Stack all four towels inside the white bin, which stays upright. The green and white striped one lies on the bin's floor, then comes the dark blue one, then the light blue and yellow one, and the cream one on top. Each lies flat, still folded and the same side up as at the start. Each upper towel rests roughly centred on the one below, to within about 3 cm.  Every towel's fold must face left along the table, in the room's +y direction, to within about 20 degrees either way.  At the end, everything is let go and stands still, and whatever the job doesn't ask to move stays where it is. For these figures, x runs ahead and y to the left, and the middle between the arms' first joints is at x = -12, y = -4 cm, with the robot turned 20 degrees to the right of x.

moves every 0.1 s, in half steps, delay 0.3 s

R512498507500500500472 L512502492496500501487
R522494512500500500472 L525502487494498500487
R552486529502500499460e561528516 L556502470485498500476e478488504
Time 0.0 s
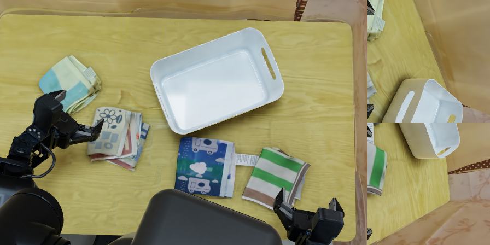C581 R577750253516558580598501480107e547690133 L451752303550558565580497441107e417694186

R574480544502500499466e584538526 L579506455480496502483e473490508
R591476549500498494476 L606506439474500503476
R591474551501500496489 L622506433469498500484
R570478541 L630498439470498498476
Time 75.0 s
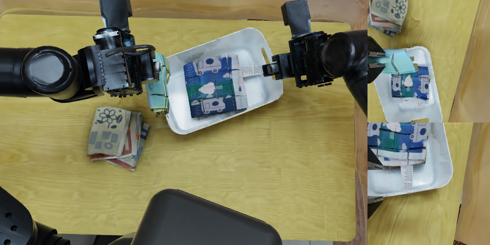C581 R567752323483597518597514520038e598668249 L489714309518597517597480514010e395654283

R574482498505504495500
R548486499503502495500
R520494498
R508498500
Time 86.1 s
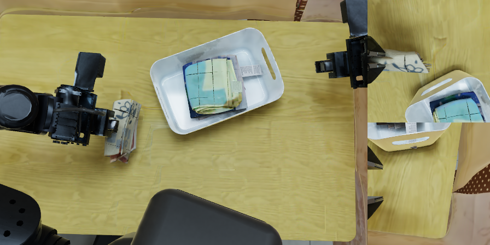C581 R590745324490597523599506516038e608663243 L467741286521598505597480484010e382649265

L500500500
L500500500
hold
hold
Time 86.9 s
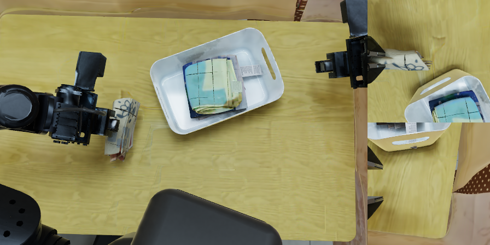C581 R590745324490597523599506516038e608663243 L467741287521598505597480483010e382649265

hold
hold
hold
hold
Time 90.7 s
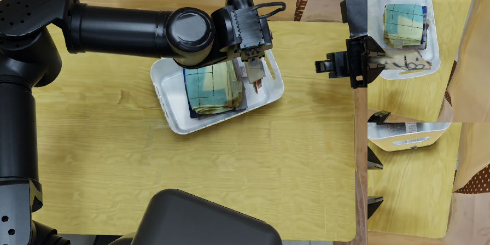C581 R590745324490597523599506516038e608663243 L545719325518597513596479520010e447665304

L451556487
L439548482
L430540480499498502492e438502494
L425536477e438496493
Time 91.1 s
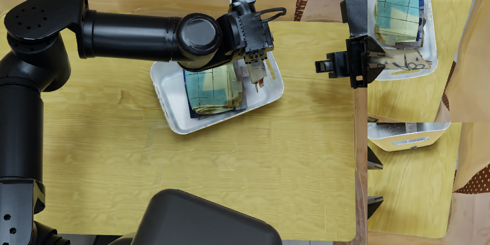C581 R590745324490597523599506516038e608663243 L542730326518598513596480521010e447668303

L425536477499500504492
L428538479500500506492
L431548478498500507492
L434552479
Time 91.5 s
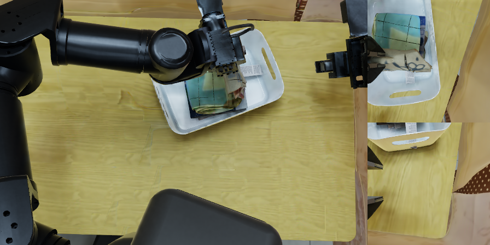C581 R590745324490597523599506516038e608663243 L528737322517598513596481522010e436669301

L439558482497500505492
L443564481
L454564484
L458562485499500504492
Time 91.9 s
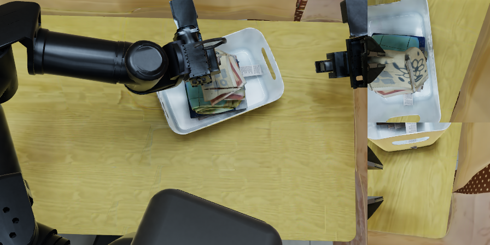C581 R590745324490597523599506516038e608663243 L516747318514598512596484522010e427671298

L470552488
L477546492
L484532496e497520488
L487524497e497518490
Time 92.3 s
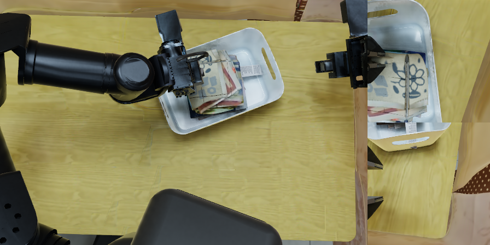C581 R590745324490597523599506516038e608663243 L509758316512598512596485522010e423674296

L493512498
L494504502
hold
hold
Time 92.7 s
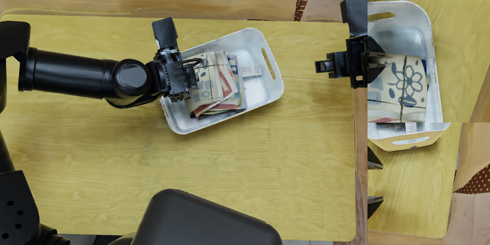C581 R590745324490597523599506516038e608663243 L507763315512599512597486522010e422676294

hold
hold
hold
hold
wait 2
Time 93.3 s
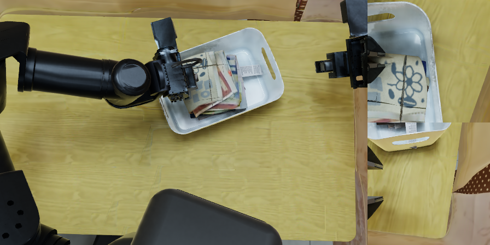C581 R590745324490597523599506516038e608663243 L507763315512599512596486522010e422676294

hold
L502504499
L502508499
L506514498
L508518500
L508516498
L505514496
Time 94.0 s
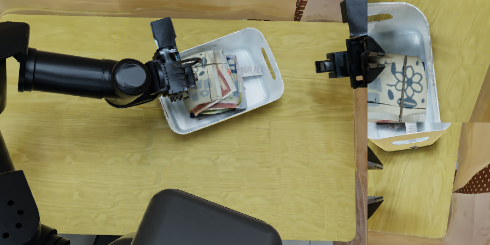C581 R590745324490597523599506516038e608663243 L507764316512599512596486523010e422677294

L503494495500500500528
L500478492501500502528
L482456480506504500538
L465440472514506498523
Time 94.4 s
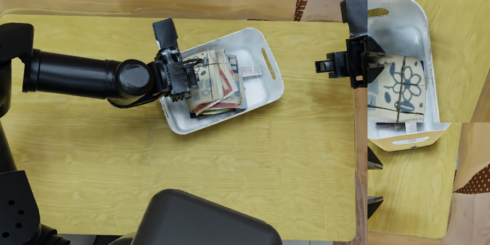C581 R590745324490597523599506516038e608663243 L507766316511599512596486523013e422677294

L435440446524510497529
L415446426531512498519
L399452406529514500515e390476425
L398454404529514500506e392470412
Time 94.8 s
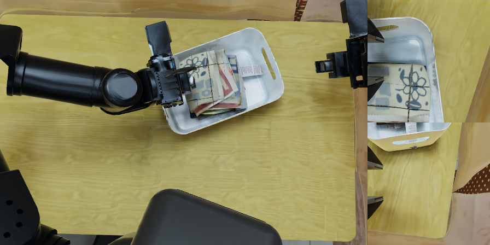C581 R590745324490597523599506516038e608663243 L501755312513596524597483517055e413673289

L409454413523510500500
L422454422518508499500
L448462448512506499500
L466476462504504501500
